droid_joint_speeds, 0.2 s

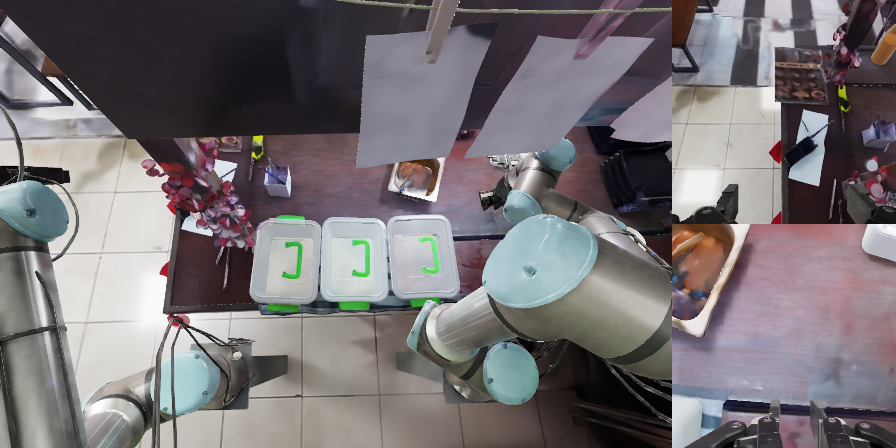R joints 57 -83 129 -137 -87 144, 441 -440 158, 4 2 -100, 6 -100 -2, 28. L joints 110 -114 107 -109 -99 -163, 366 557 523, 46 -1 -89, 0 -100 1, 88. Camera 47 20 1094, 35 0 -94, -2 -100 0

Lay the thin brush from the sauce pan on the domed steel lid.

[0.16, 0.13, -0.19, 0.17, -0.06, 0.35, 0.68, 0.00, 0.00, 0.00, 0.00, 0.00, 0.00, 0.00]
